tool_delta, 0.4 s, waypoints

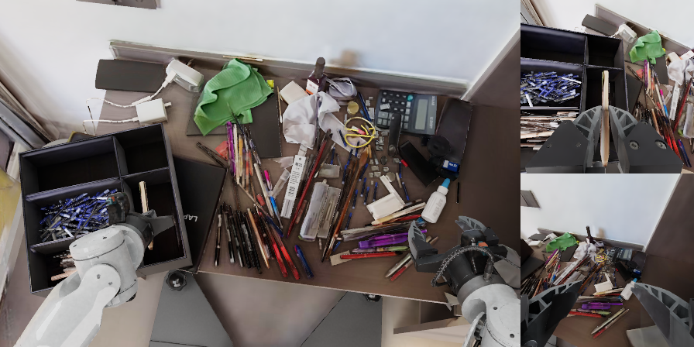R 315 913 210, -13 59 80, 99 2 14, 79. L -223 993 248, 1 86 52, 96 -15 22, 9. Camera 1148, 0 95 32, 100 0 0

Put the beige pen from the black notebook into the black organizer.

L471495548509493503491
